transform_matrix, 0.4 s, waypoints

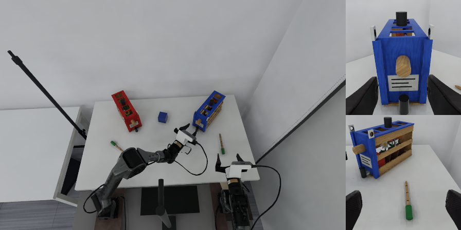R 179 -307 151, 97 -6 -24, -6 -100 2, 89. L 371 -150 113, 77 -64 -8, -64 -77 0, 51. Camera -150 -37 1032, 56 -1 -83, -4 -100 -2
right matrix: 0.240 -0.059 0.969 0.179 0.005 -0.998 -0.062 -0.307 0.971 0.020 -0.239 0.151; gripper: 0.089
left matrix: 0.057 -0.640 0.766 0.371 -0.052 -0.769 -0.638 -0.150 0.997 -0.003 -0.077 0.113; gripper: 0.051

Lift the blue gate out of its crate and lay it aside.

left matrix: 0.061 -0.641 0.765 0.423 -0.053 -0.768 -0.638 -0.191 0.997 -0.001 -0.081 0.102; gripper: 0.050
